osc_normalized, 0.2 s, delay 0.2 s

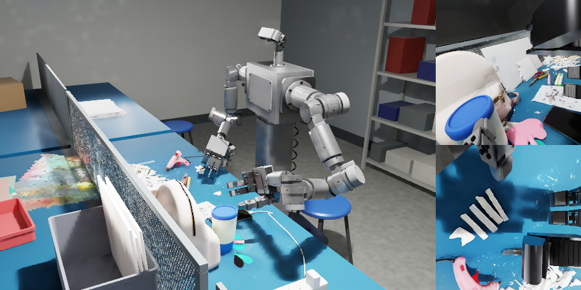R 281 -74 48, 4 -23 -97, -89 -45 7, 74, tips -59 -52 145, -82 -138 145, -57 -156 143, -5 -90 65. L 374 426 168, 94 2 -34, 2 -100 1, 129, tips -62 47 147, -95 192 126, -73 218 119, -11 105 32. Camera 904 1675 855, -32 -88 -34, -94 34 0

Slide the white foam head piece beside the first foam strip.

[0.024, 0.285, 0.064, -0.004, -0.008, 0.015, -0.20, 0.000, 0.000, 0.000, 0.000, 0.000, 0.000, 0.000, 0.000, 0.000, 0.000, 0.000, 0.000, 0.000, 0.000, 0.000, 0.000, 0.000, 0.000, -1.00, 0.000, 0.000, 0.000, 0.000, 0.000, 0.000, 0.000, 0.000, 0.000, 0.000, 0.000, 0.000]
